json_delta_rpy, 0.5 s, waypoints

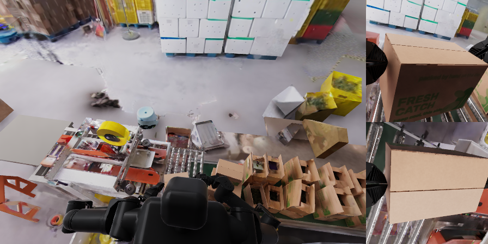R 338 -38 281, 22 55 -80, 91 19 38, 0. L 296 172 277, 79 -47 -40, -49 -10 -86, 0. Camera -78 -1 1472, 63 4 -78, 8 -100 1

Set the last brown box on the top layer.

{"right": {"position": {"x": -7.2, "y": 13.1, "z": 11.1}, "rotation": {"roll": 1.8, "pitch": 0.2, "yaw": 1.5}}, "left": {"position": {"x": 1.7, "y": -15.2, "z": 15.4}, "rotation": {"roll": -2.0, "pitch": -0.9, "yaw": -1.0}}}
